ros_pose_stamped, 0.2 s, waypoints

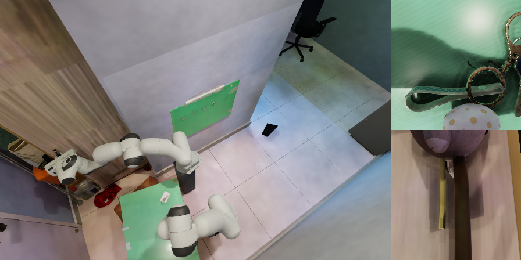R 757 -671 404, 16 -95 -27, 99 17 -1, 9. L 272 101 65, -16 -13 -98, 77 -63 -5, 67. Camera 210 282 1671, -26 -43 -86, -86 52 0
right_pose: {position: {x: 0.7573, y: -0.6713, z: 0.4041}, orientation: {x: 0.510, y: 0.613, z: -0.393, w: 0.459}}
right_gripper: {position: 0.0089}
left_pose: {position: {x: 0.2722, y: 0.1007, z: 0.0646}, orientation: {x: 0.898, y: 0.428, z: -0.101, w: 0.022}}
left_gripper: {position: 0.0670}

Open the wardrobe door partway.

right_pose: {position: {x: 0.7464, y: -0.6038, z: 0.4031}, orientation: {x: 0.486, y: 0.633, z: -0.369, w: 0.477}}
right_gripper: {position: 0.0032}
left_pose: {position: {x: 0.2781, y: 0.0965, z: 0.0506}, orientation: {x: 0.887, y: 0.450, z: -0.100, w: 0.025}}
left_gripper: {position: 0.0703}
